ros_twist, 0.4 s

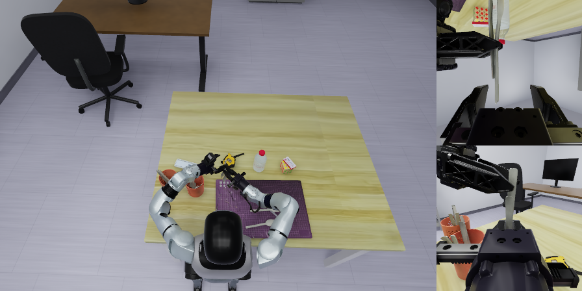R 369 23 198, 63 78 0, 78 -63 1, 9. L 382 40 253, 61 -73 -29, 77 64 0, 56. Camera -184 20 1184, 57 4 -82, 9 -100 1

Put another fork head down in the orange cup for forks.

right_twist: {linear: {x: -0.001, y: 0.001, z: -0.002}, angular: {x: 0.00, y: 0.01, z: 0.01}}
right_gripper: {position: 0.000}
left_twist: {linear: {x: -0.002, y: -0.007, z: 0.003}, angular: {x: 0.01, y: 0.00, z: -0.02}}
left_gripper: {position: 0.056}
